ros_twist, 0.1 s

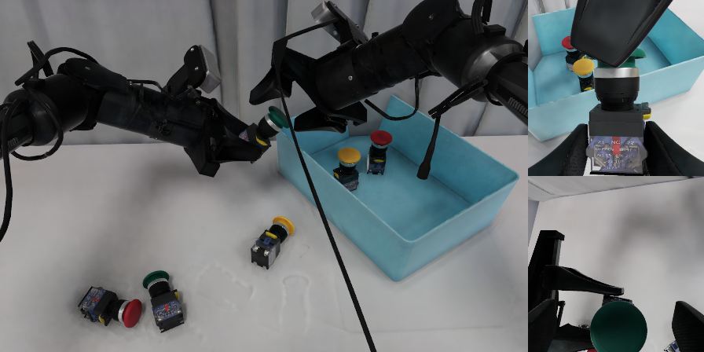R 521 -41 226, 33 71 -62, 23 -69 -68, 78. L 505 5 183, 20 -85 -49, -98 -22 -1, 37. Camera -4 -12 576, 75 -1 -67, -2 -100 -1

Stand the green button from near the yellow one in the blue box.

right_twist: {linear: {x: 0.000, y: 0.000, z: 0.000}, angular: {x: -0.03, y: 0.00, z: 0.01}}
right_gripper: {position: 0.078}
left_twist: {linear: {x: 0.000, y: 0.000, z: 0.000}, angular: {x: 0.00, y: 0.00, z: 0.00}}
left_gripper: {position: 0.000}
